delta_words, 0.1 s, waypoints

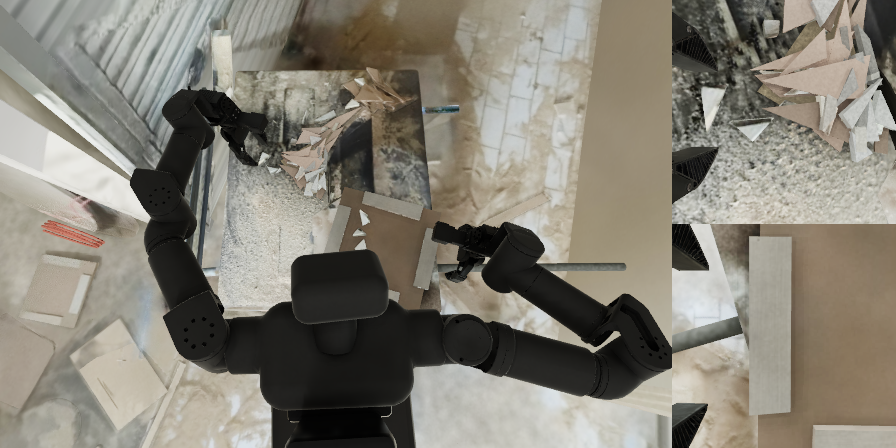R 318 1126 261, -17 98 5, 28 0 96, 108. L -247 1112 580, 32 94 -13, -36 0 -93, 70. Camera 1164, -1 95 30, 100 1 0

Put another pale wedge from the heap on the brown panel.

R right 1 cw 1 tipleft 1 L down 2 tipaway 0 open 1
